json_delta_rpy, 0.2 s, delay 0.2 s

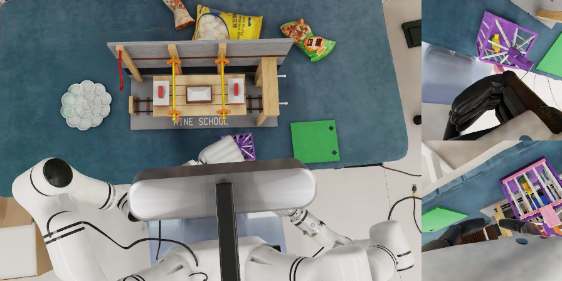R 234 -182 85, 82 -1 -57, 26 89 36, 20, tips 2 102 116, -13 121 146, -18 70 92, -34 75 80, -51 77 69. L 264 -65 174, -18 -29 -94, 38 -90 20, 34, tips -1 96 121, 17 127 146, 20 69 88, 37 74 78, 53 78 69. Camera 193 3 1127, 15 -1 -99, -10 -100 0

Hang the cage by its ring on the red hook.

{"right": {"position": {"x": 7.1, "y": -24.5, "z": 8.1}, "rotation": {"roll": 6.6, "pitch": 5.6, "yaw": -3.8}, "grip": 0.24}, "left": {"position": {"x": 5.8, "y": 7.3, "z": 3.1}, "rotation": {"roll": -4.3, "pitch": 7.0, "yaw": 5.7}}}
